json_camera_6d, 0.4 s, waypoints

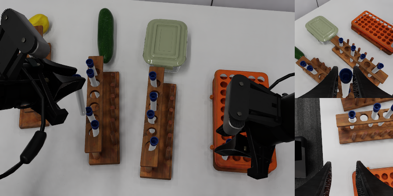R 125 70 562, -52 35 78, 18 -85 50, 24. L -115 -29 537, 62 -11 78, 62 67 -39, 15. Camera 739, 0 -49 -87
{"right": {"position": [0.125, 0.070, 0.562], "rotation": [-0.837, -0.400, -0.373, 0.181, -0.846, 0.502], "gripper": 0.024}, "left": {"position": [-0.115, -0.029, 0.537], "rotation": [0.479, -0.730, -0.487, 0.625, 0.673, -0.395], "gripper": 0.015}}

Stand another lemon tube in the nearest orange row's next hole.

{"right": {"position": [0.078, 0.068, 0.523], "rotation": [-0.844, -0.358, -0.401, 0.126, -0.857, 0.499], "gripper": 0.025}, "left": {"position": [-0.059, 0.013, 0.500], "rotation": [0.588, -0.527, -0.614, 0.244, 0.839, -0.486], "gripper": 0.000}}
